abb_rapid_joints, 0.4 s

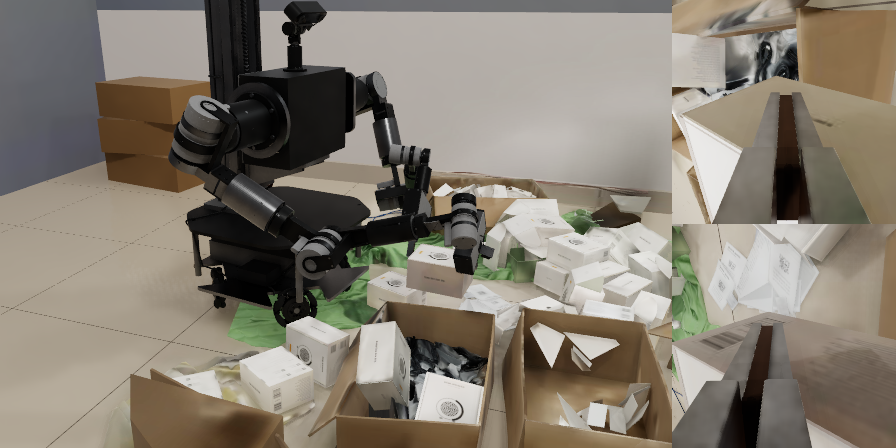R joints 150 -99 -90 -47 36 102 14, 663 -75 295, -5 63 -78, 4 -78 -63, 0. L joints -113 -106 152 -103 -21 87 102, 481 -71 292, 11 -62 -78, -4 78 -63, 0. Torso joints 40. Base. Camera 1050 -1541 947, -45 82 -34, 88 48 0
T_ROB_R: MoveAbsJ [150.1,-98.7,-90.4,-47.4,35.9,102.3,14.0], vmax, fine, tool0;
T_ROB_R: g_MoveTo 0.0;
T_ROB_L: MoveAbsJ [-112.7,-105.9,152.3,-102.5,-20.6,87.1,101.9], vmax, fine, tool0;
T_ROB_L: g_MoveTo 0.0;
Set_torso [40.2];
Set_base [0.0,0.0,0.0];

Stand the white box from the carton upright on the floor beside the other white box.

Set_base [-12.2,4.3,2.3];
